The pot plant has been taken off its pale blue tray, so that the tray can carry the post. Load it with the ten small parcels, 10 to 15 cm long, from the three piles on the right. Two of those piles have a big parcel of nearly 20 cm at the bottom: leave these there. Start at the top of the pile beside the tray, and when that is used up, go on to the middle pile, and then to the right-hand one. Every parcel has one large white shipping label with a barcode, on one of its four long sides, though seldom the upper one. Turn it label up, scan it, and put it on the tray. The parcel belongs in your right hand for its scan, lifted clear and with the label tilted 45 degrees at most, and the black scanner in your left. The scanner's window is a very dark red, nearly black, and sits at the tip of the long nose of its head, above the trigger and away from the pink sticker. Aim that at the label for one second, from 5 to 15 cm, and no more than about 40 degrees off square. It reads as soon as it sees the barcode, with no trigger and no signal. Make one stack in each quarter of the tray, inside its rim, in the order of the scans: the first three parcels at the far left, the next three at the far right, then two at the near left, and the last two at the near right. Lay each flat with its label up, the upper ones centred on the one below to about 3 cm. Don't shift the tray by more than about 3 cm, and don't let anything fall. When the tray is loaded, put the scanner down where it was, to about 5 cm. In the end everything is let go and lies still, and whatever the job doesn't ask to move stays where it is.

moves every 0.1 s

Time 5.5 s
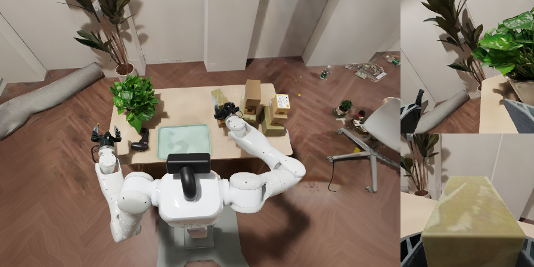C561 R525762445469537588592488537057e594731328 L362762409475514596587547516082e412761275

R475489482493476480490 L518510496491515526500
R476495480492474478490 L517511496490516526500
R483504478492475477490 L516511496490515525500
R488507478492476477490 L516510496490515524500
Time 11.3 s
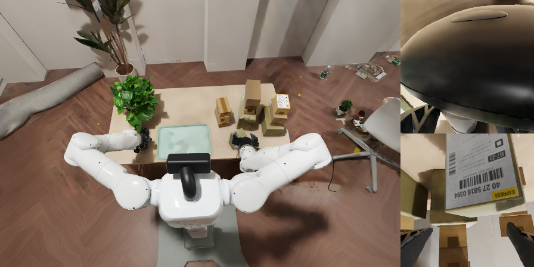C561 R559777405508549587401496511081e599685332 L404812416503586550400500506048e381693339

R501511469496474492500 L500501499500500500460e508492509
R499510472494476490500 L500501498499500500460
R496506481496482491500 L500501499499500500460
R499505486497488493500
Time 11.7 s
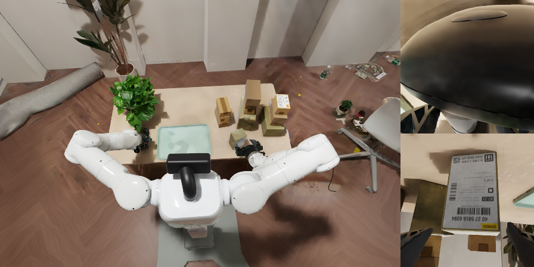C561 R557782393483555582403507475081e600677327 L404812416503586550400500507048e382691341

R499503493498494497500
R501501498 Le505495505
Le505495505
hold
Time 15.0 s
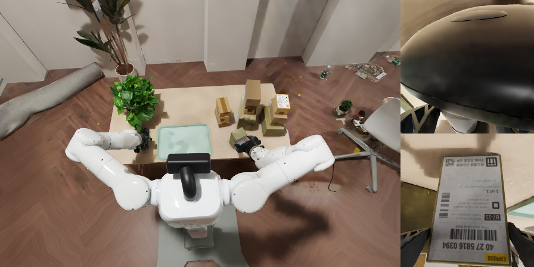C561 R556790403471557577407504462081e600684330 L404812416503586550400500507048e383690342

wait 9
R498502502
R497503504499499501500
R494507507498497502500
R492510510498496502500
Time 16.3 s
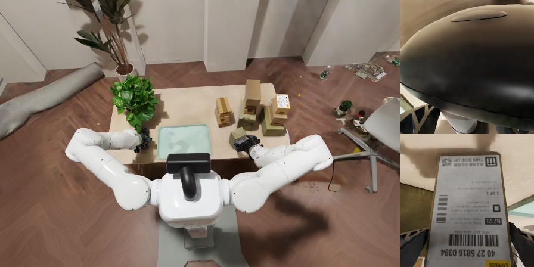C561 R554792405468557576408501461081e600686331 L404812416503586550400500507048e383690342

R493509508499496502500
R494508505499497501500
R497505502499499500460
R498502500499499500460
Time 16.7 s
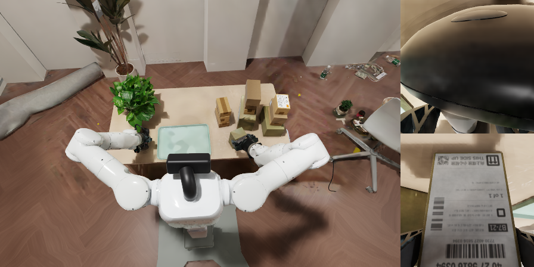C561 R553794408465557575409500458080e599688334 L404812416503586550400500507048e383690342

R499501499499499500460
R499501499500499500460
R499501498500500500460
R499501498
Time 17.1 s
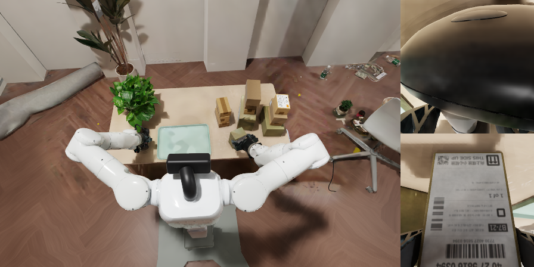C561 R553794408465556575409500458080e599688333 L404812416503586550400500507048e383690342

hold
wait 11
R499497500 L499498496
R499494500 L500495493
R496485501496504504490 L501489487
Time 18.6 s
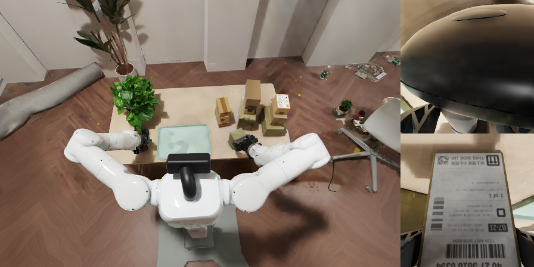C561 R552794406465559573409498459080e599686332 L404811413503587549400500507048e382689340

R492477502493508508490 L502482485500499499490
R484470504488513513490 L505480476498497496490
R478468505484517517490 L507481469495496493490
R473467505482519519490 L512481464491495487490e483490463
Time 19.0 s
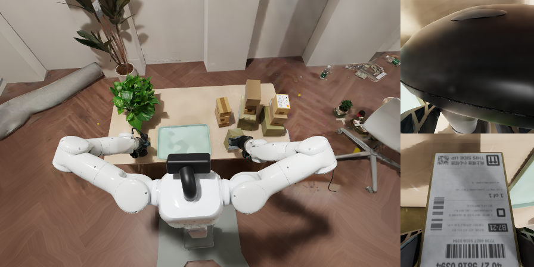C561 R546786404468570564405473482080e601681326 L406805400508590542400508502048e376685328

R472469505480521520490 L516479464490492483490e484494459
R472473505480521520490 L521471474490491478490
R473477503481521519490 L526466482491491474490
R475482501480522518490 L526458499495490472490
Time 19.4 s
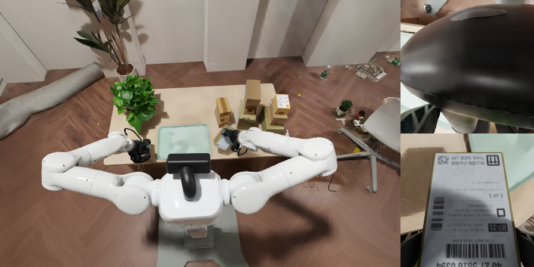C561 R535778402465580550418448525080e601680325 L415794389534589531409540486048e371685313

R475485500480522518490 L529455505497490471490
R475487500480523517490 L527452515500491472490
R475489500479524516490 L527452519501491472490
R474490499479525515490 L527451524502490472490
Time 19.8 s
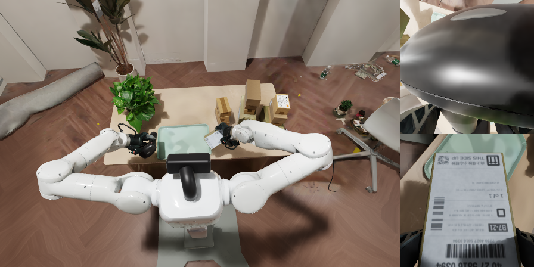C561 R523774400459584536449447567080e599680330 L428775393564568535436573474048e369688306

R474490499479526513490 L528450527504490472490
R472491497479527511490 L529449529505489472490
R472491498479528510490 L530447530506488472490
R470491498479528508490 L530449529506486473490
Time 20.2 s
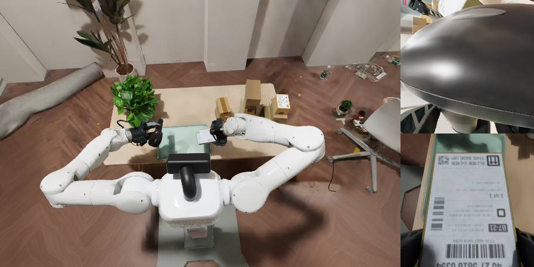C561 R512771397458587525491469595080e594679337 L440756404578537551475592471048e368702301

R470490499479528506490 L530448529507485472490
R471490499482524504490 L529451526506484473490
R475491499484521502490 L528457521503483473490
R482493500488514501490 L528461516501482475490
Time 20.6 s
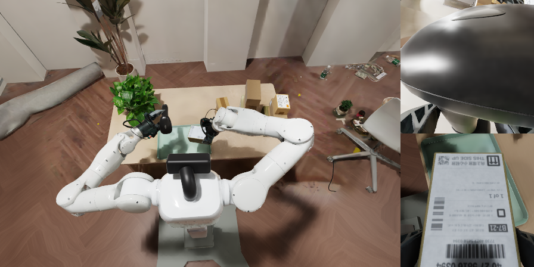C561 R503768395460590516524494597080e588680345 L449740414572508569513596476048e372722297

R488494502493508501490 L528465513500482477490
R495496503497505500490 L532474510500486482490
R498497503 L536481507500490487490
R500498503 L536489507500495493490
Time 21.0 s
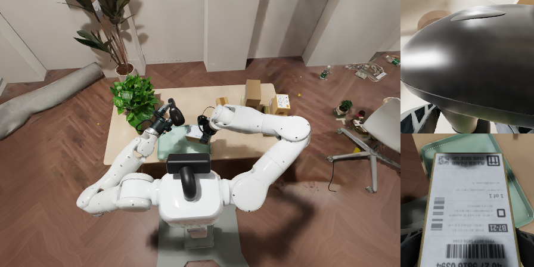C561 R500767395461591513531500595080e586680348 L463731420554492584543588481048e382742300

R500498502e496491500 L536494506500499496490
R500498502e495489500 L525497506
R501496504 L516498504
R500497503 L506498503
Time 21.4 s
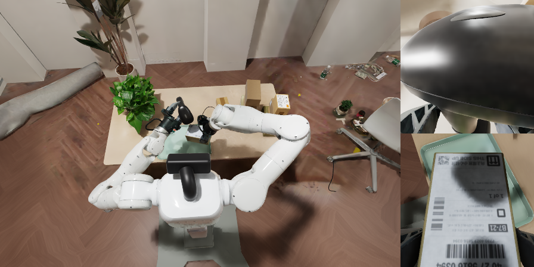C561 R500767396461591513531500595080e585678348 L472731421553491584545587481048e388749305

R500499502 L501498502
L499498502
L499497502
L499498501
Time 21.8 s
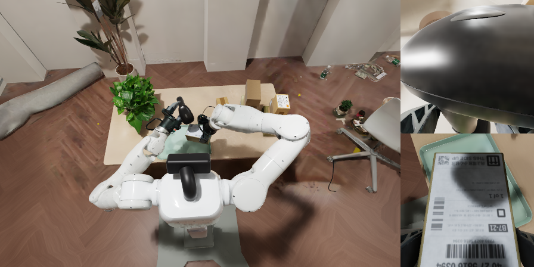C561 R500766396461591513531500595080e584677348 L472730421553491584545587481048e388749306

hold
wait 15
R495503503500499501490 L492500498
R491506506500498501490 L483499497
R481516512499496502490 L464498492
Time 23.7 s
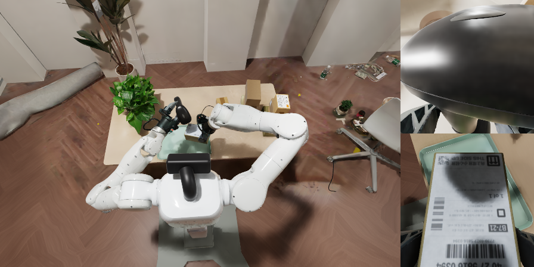C561 R497768398459590512530500596080e581678351 L467730420553491584545587481048e385745302

R471523518499494503490 L449497488
R464530522498492503490 L435497487
R459533524498491503490 L429496485
R457534526499491504490 L432497487
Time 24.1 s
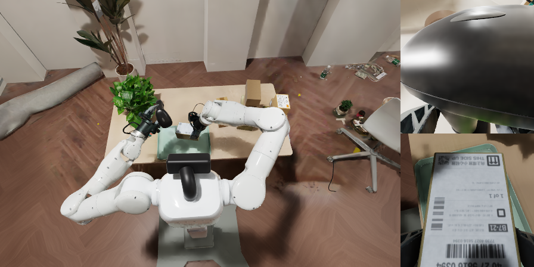C561 R482778408453588506518503598080e567685362 L442728414554490584546587481048e375728289

R457535525499492504490 L437498489
R458535524500492503490 L453499493
R457534523501492504490 L467498496
R459534522502492504490 L486499498e505506492
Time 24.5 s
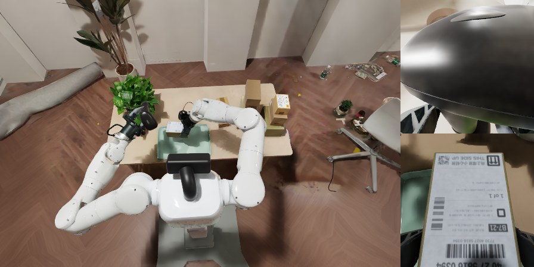C561 R467789417447585502508503600080e550695369 L427727411554491584545588481048e375725279

R462535521502493503490 L494501500
R470534515502495502490
R478533510501496502490
R489529503 L499502499
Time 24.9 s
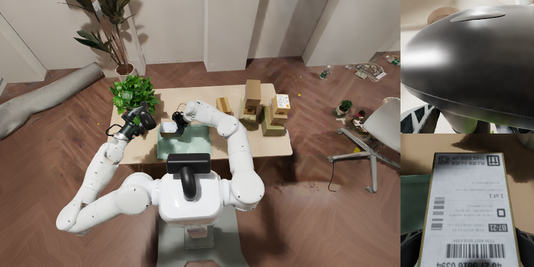C561 R454802425443582499499500600080e531711369 L425727411553491584545587482048e376726279

R496525500
R499516498
R500510498
R500505498
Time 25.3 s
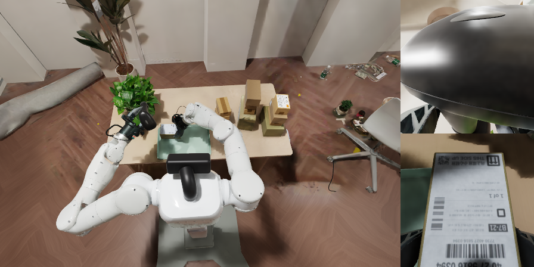C561 R453807425443582499499500600080e528716367 L425727411553491584545587481048e376726278

R501503498
R501502499
R501502499
R501502499
R501502499
R501502500
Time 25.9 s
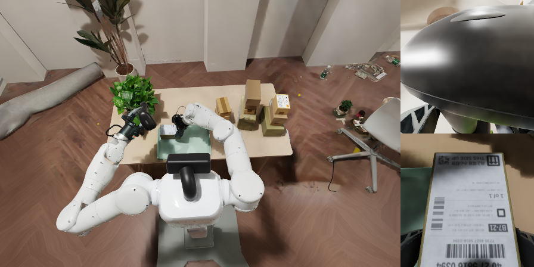C561 R453807425443582499499501600080e527716367 L425728411553491584545587481048e376726278

hold
hold
hold
hold
R500500499501500500514
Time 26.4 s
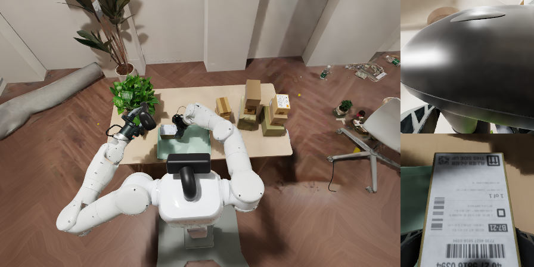C561 R453808425444583499499500600080e528716367 L425728411553491584545587481048e376726278

hold
hold
R501499503
hold
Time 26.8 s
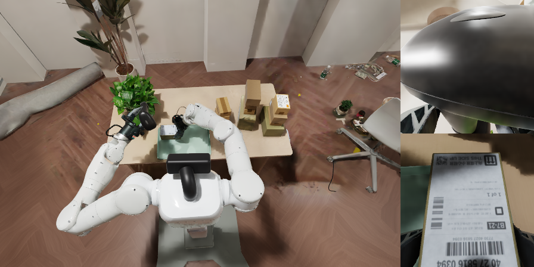C561 R453807425444583500499500600081e528716368 L425728411553491584545587481048e376726278

hold
R501498499
R503495500
R507490501
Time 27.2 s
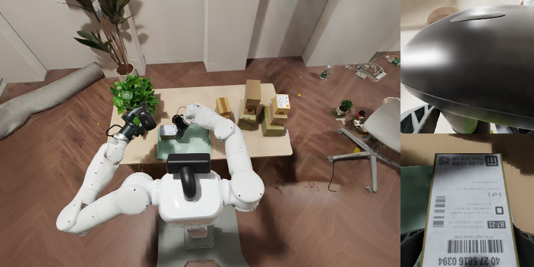C561 R454806424444583499498500600081e530714368 L425728411553491584545587481048e376726278

R510485502
R515480502500502501500
R520477502500503502500
R530477503501508506500
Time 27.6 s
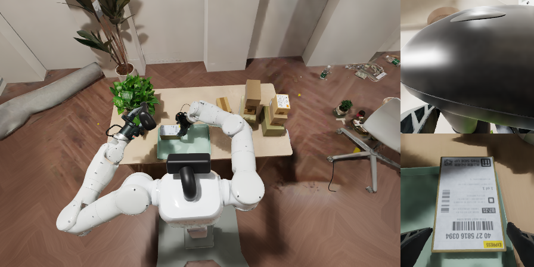C561 R459800424443582500500500600081e538708370 L425728411553491584545587481048e376726278

R538478504503513509500
R550480502504519511500
R555480501505523514500
R558483499506526514500
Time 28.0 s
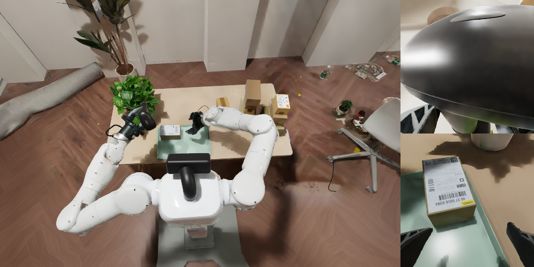C561 R479791427433570526530494595081e568703363 L425728411553491584545587481048e376726278

R559485499507527513500
R557485497509528513500e559513455
R558488497509530512500e550517454
R557492495508530512500
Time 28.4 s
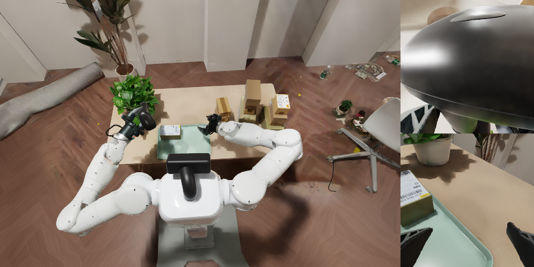C561 R500785428438554558563490577081e589706349 L425728411553491584545587481048e376726278

R556492496508530511500
R557491498508530510500
R555490499509529510500
R549492500508525509500
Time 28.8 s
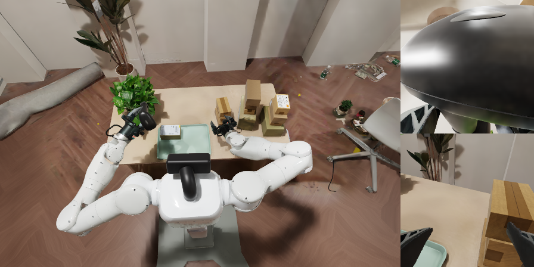C561 R525778429466533588593495537081e598710336 L425728411553491584545587481048e376726278

R543494500506522508500
R530495501504515505500
R518498501502509503500
R508499500501504502500
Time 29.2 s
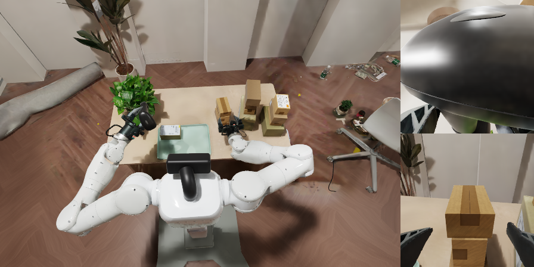C561 R536776430482526595598499519081e599711334 L425728411553491584545587481048e376726278

R503501499e501504496
R502502499
R501502499
hold
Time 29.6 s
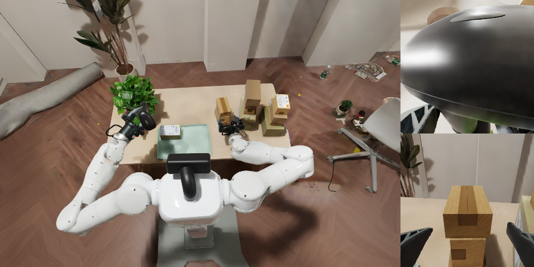C561 R536776430483525595598500518081e599712333 L425728411553491584545587481048e376726278

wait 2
R500502504
R499504509
R496505517
R494507523
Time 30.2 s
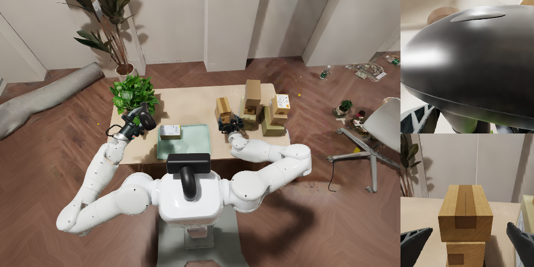C561 R536778435483526595598500518081e597713336 L425728411553491584545587481048e376726278

R493506525
R493507525
R493507526
R493507527
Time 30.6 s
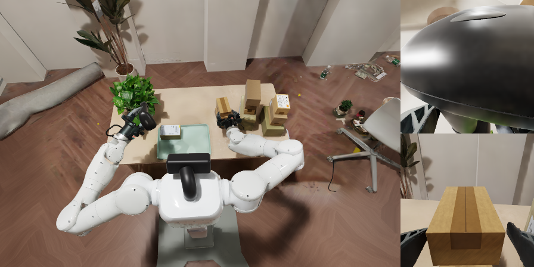C561 R534781445483526595598500518081e592716342 L425728411553491584545587481048e376726278

R494505521
R495504514
R497503506500500500460
R498501502500500500460
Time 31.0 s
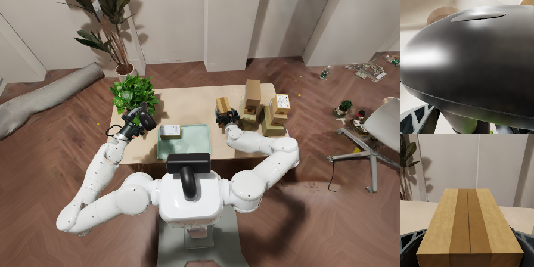C561 R533782450483525595598500518070e589717345 L425728411553491584545587481048e376726278

R499500500500500500460
R499500500500500500460
R499500500500500500460
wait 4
R500497500
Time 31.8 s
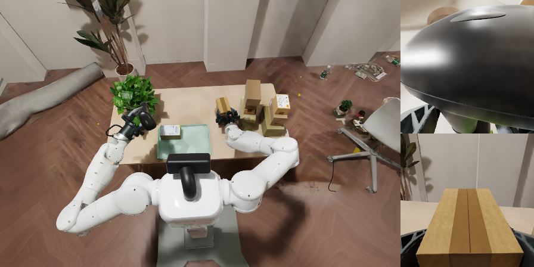C561 R533782450483525595598500518070e589717345 L425728411553491584545587481048e376726278

R500494500500501499490
R500487498501502493490
R500480497501503487490
R499477495502504479490
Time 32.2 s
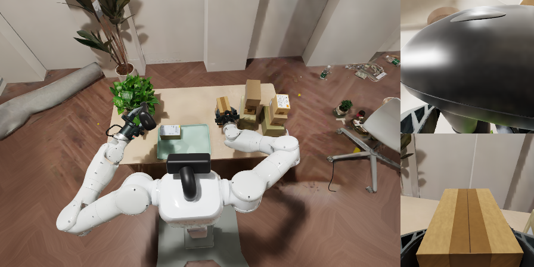C561 R534778449491528596598485513070e589714347 L425728411553491584545587481048e376726278

R499476492503505472490
R496478488502503467490
R495479487502501465490
R497481486501498465490
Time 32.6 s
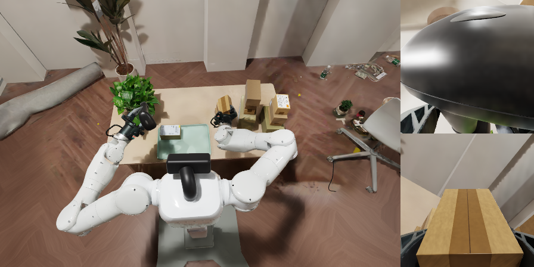C561 R535771443509525596579440508070e585710351 L425728411553491584545587481048e376726278

R499484484500496466490e498493503
R503486481498492467490e507490495
R507491477495490468490
R512494474490488470490
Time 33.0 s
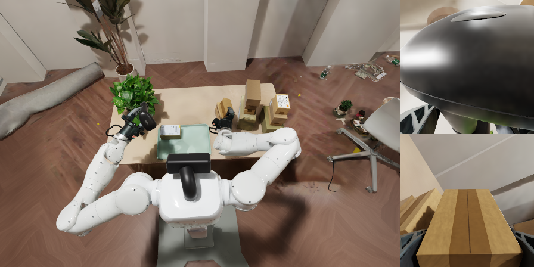C561 R536767434508526596539411521070e587704350 L425728411553491584545587481048e376726278

R513495472487486472490
R517497470483487478490
R519501468479488483490
R519503470475492488490
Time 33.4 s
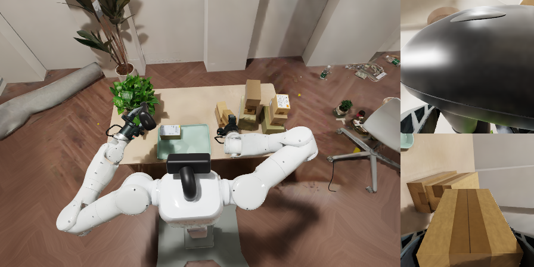C561 R541772420502553585505415553070e593688342 L425728411553491584545587481048e376726278

R520505471472497491490
R517506474471501494490
R515510476470505496490e478456505
R514513478469510496490e468463517
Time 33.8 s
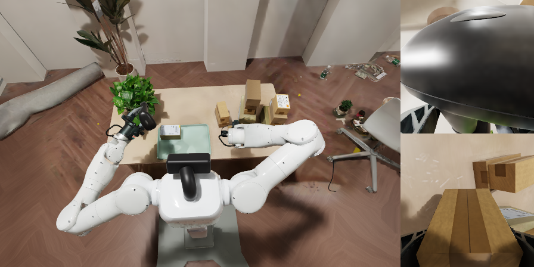C561 R547778407507583555502444583070e591673339 L425728411553491584545587481048e376726278

R515514480469512495490
R512517483471514495490
R511521483472516495490
R508524487478513495490e460505533
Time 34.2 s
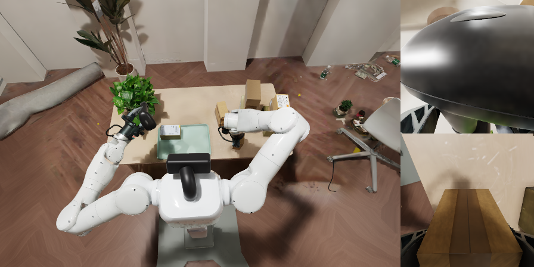C561 R553787397521597507521489597070e575669351 L425728411553491584545587481048e376726278

R506526491483510496490e463510530
R505523494490505497490
R503520498496502498490
R501513498
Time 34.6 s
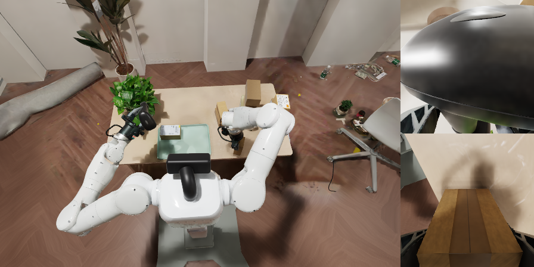C561 R555795395525597493527500596070e567672358 L425728411553491584545587481048e376726278

R500508499
R499503500e491497503
Re492496502
hold
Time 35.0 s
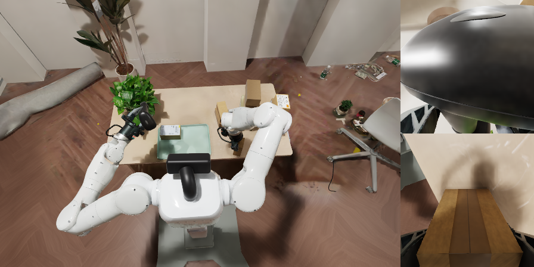C561 R554797394525597493527500596070e564673359 L425728411553491584545587481048e376726278

hold
hold
R501499501500500500514
R501499501500500500512
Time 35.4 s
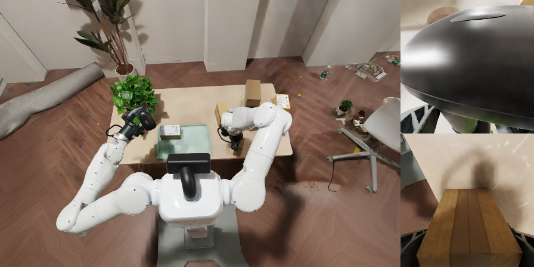C561 R554797394525597493527500596070e564673359 L425728411553491584545587481048e376726278

R500499501500501500511
hold
hold
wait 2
R499496500
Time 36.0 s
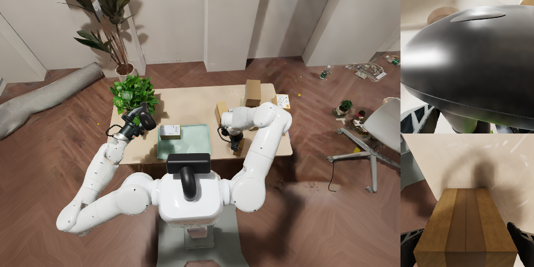C561 R555796395525597492528500596081e564672359 L425728411553491584545587481048e376726278

R498492500
R495483501500499500500
R494476502500498500500
R495473503502489502500e495473487
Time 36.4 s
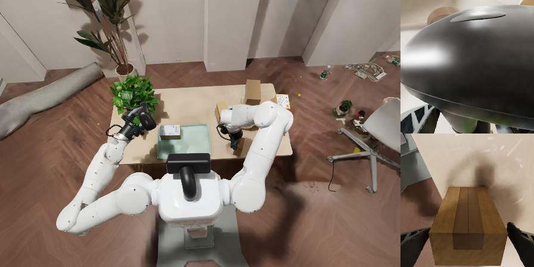C561 R552790395524597493525501597081e564667357 L425728411553491584545587481048e376726278

R498474502503482504500e499470482
R503479499504473506500
R505484499505466509500
R508490496505464510500
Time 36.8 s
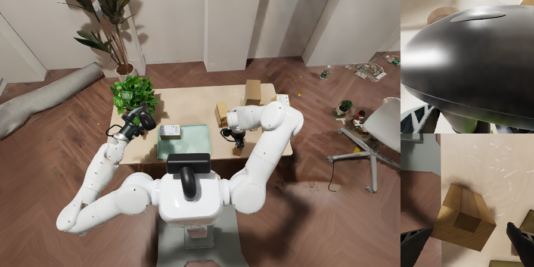C561 R553783396513599507481495598081e568657348 L425728411553491584545587481048e376726278

R508493497507463510500
R508496497508464510500
R507497497508464510500
R508499498510464509500
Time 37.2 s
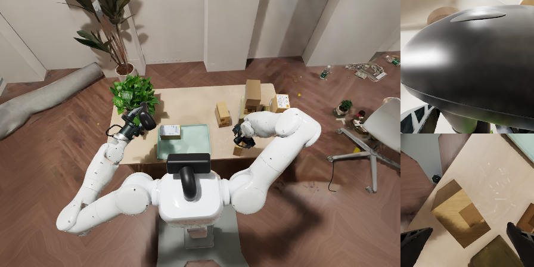C561 R555781396491597521432479570081e578655338 L425728411553491584545587481048e376726278

R508501498512465509500e530510477
R507503497513466508500e530515479
R507504499514468508500
R508505499515468507500
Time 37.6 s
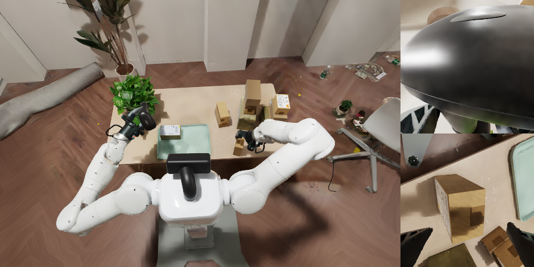C561 R557782395467590529410461520081e588660331 L425728411553491584545587481048e376726278

R510506498517469506500
R509507497519469506500
R509509496520468506500
R511510495522467505500
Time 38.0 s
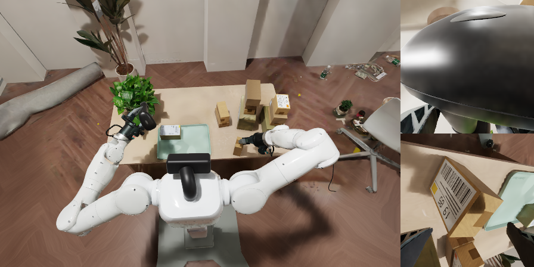C561 R560783395445577533418457462081e596671328 L425728411553491584545587481048e376726278

R512510494524468504500
R512510493525468502500
R512510491526468501500
R512510491524471500500
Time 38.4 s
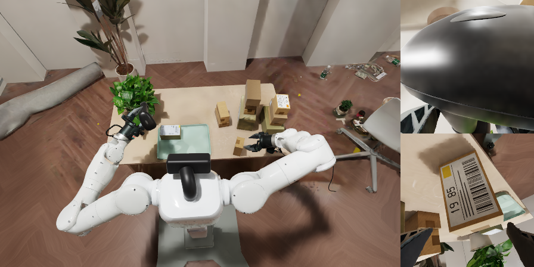C561 R563784394428563529446476419081e600682329 L425728411553491584545587481048e376726278

R512510491522474499500
R509508492515482499500
R506508493509489499500
R503505495504495499500
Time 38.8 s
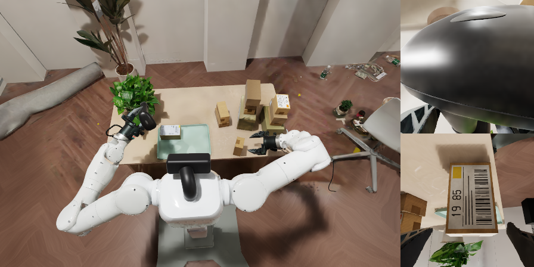C561 R566786392421557523472500404081e600689332 L425728411553491584545587481048e376726278

R501503497
R500501498
hold
hold
